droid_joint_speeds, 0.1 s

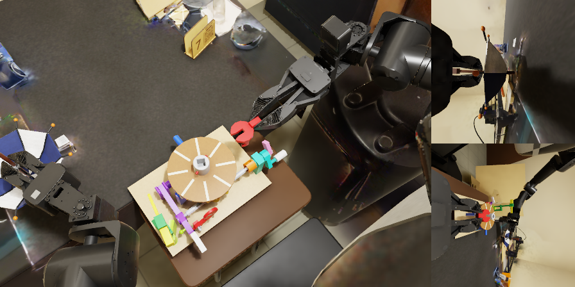R joints -9 -45 26 -96 -29 -4 67, 365 -82 161, -1 96 -27, 100 0 -1, 13. L joints -20 47 -47 -92 -123 12 -56, 589 368 136, 88 40 -25, -41 91 1, 8. Camera 134 182 787, 35 -24 -91, -58 -82 0

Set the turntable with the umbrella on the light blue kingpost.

[0.00, 0.00, 0.00, 0.00, 0.00, 0.00, 0.00, 1.00, 0.01, -0.02, -0.01, 0.03, -0.01, 0.02, 0.02, 1.00]
